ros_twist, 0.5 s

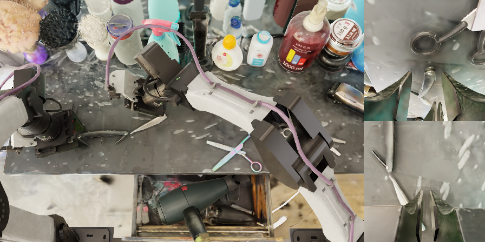R 327 149 24, -2 70 -71, 100 2 -1, 10. L 257 302 15, -2 -9 -100, 97 24 -4, 44. Camera 6 4 848, 33 4 -94, 1 -100 -4

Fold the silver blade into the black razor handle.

right_twist: {linear: {x: 0.001, y: 0.001, z: -0.001}, angular: {x: 0.00, y: -0.01, z: -0.01}}
right_gripper: {position: 0.010}
left_twist: {linear: {x: 0.000, y: 0.000, z: 0.001}, angular: {x: 0.00, y: 0.00, z: 0.00}}
left_gripper: {position: 0.044}
